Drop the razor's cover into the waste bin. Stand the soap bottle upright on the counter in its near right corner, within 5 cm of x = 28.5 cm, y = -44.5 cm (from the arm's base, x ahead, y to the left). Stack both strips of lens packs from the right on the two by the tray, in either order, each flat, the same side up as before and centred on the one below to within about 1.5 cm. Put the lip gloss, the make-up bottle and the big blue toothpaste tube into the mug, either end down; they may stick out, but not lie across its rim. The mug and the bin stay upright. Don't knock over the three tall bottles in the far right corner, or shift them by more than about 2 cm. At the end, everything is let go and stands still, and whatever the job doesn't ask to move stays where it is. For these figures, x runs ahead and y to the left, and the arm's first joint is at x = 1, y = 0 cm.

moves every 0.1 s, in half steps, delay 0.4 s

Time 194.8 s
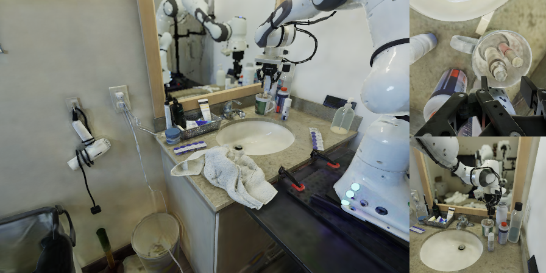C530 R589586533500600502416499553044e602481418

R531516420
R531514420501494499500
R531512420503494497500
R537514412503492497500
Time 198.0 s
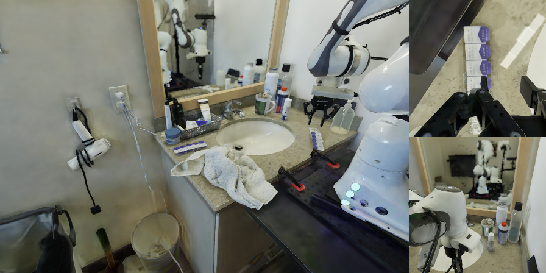C530 R622604447498600497408500539044e620453371

R523488501506498498500
R523488501506498498500
R524488503506498498500
R521488508506498498500
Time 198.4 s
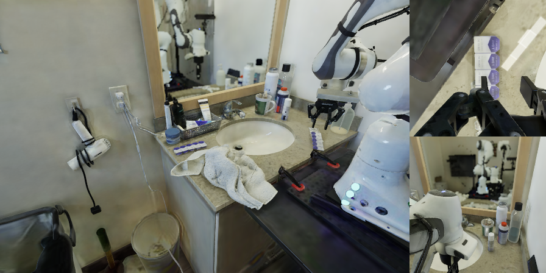C530 R624605442499600497407500538044e621452368

R519486513504498496500
R519484518506498495500
R517484519506498495500
R516484521506498495500
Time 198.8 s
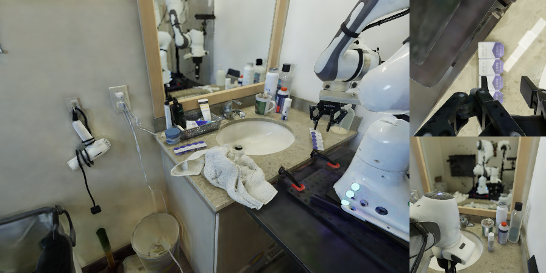C530 R625605440498600497407499538044e621452366

R516486521504500496500
R512486519
R509490516
R503494513
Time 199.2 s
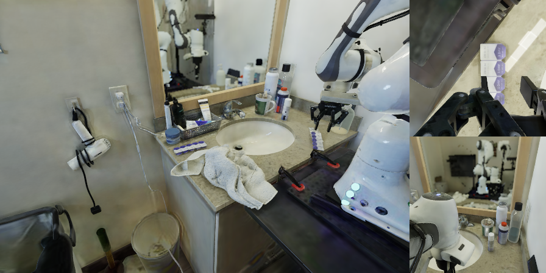C530 R626605439499600498407500537044e621452365

R501498507
hold
hold
R500504497
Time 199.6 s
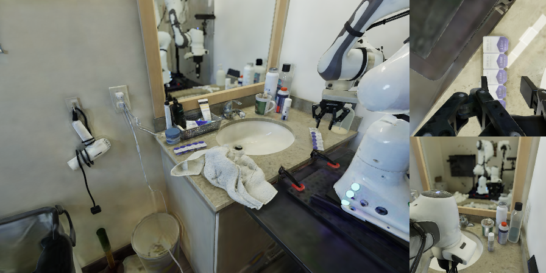C530 R628604441500600500407500536044e622452364

R500504497
R500504497
R500504497
R501504499
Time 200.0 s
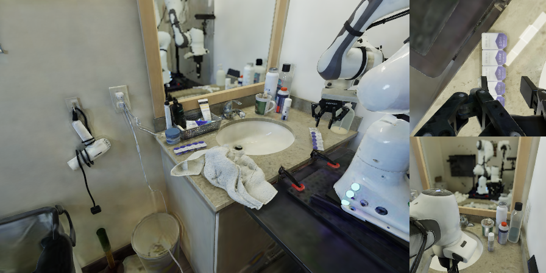C530 R627603442500600501407500537044e622452364

hold
hold
hold
hold
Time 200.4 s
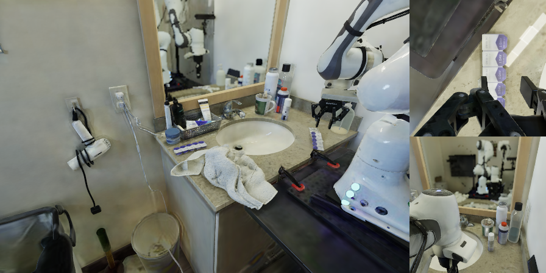C530 R627603442500600500407500537044e622452364

hold
hold
hold
R499528499500496500516
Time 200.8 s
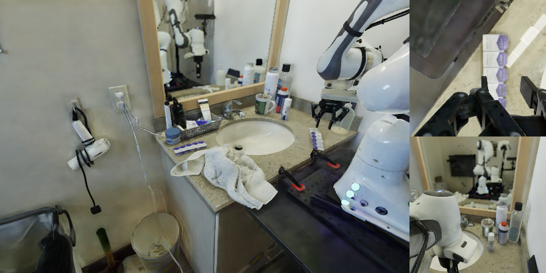C530 R628604441500600499407500537044e622452365

R499558496500494500516
R497568497501492501513
R496578498501494501500
R497576500
R500568503
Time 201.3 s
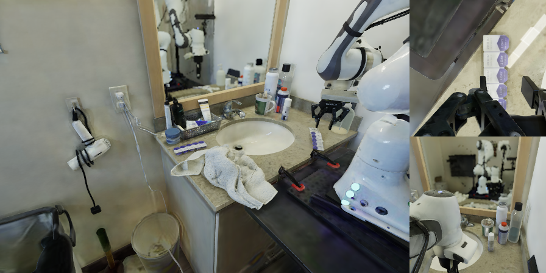C530 R628605441500600499407501537051e621452367

R502558506
R505544509503494497500
R508536509503494497500
R509528508504496499500
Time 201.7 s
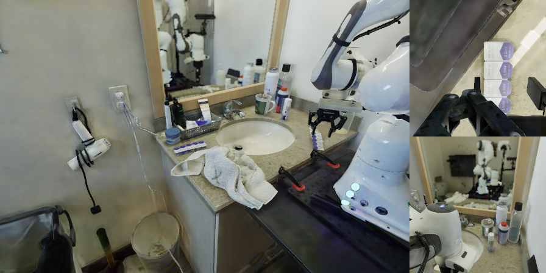C530 R627613440499600498407500536060e619454377

R512524508
R511522506
R512522505
R512522505506498498500
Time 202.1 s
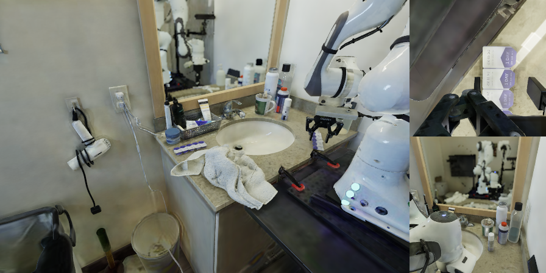C530 R626620440499600497406500535060e616457387

R511516504504498496500
R511512504
R511506504
R510502505506496498500
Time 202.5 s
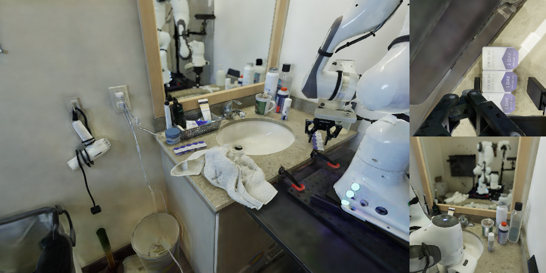C530 R626623440499600497406500535060e616459391

R510500505506496498500
R508500503504498499500
R508500501
R507500499
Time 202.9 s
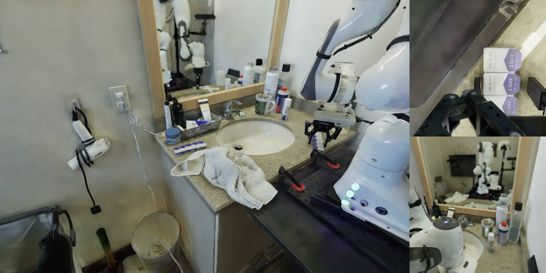C530 R626625440499600497406500535060e616460394

R506500498
R503500497
hold
hold
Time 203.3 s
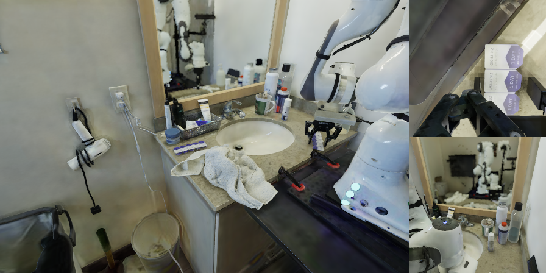C530 R627625441499600498406500534060e616461395

hold
hold
hold
hold
